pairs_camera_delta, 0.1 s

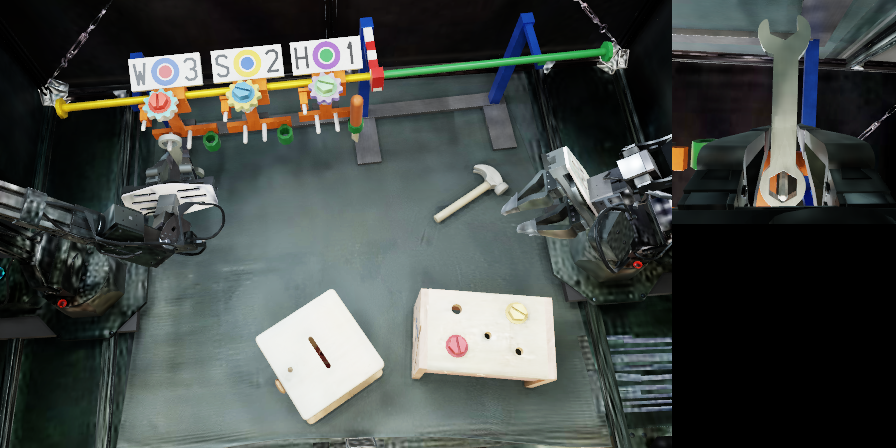R 259 -7 799, -76 36 54, 63 61 47, 37. L -278 -118 986, -7 -69 72, -99 12 2, 20. Camera 1003, -2 -37 -93

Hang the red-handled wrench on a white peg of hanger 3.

R: position x=+0 y=+0 z=+0 rotation rx=+0.0 ry=+0.0 rz=-0.1 grip=+1 | L: position x=-5 y=-5 z=+8 rotation rx=+0.4 ry=-1.9 rz=+0.7 grip=-20
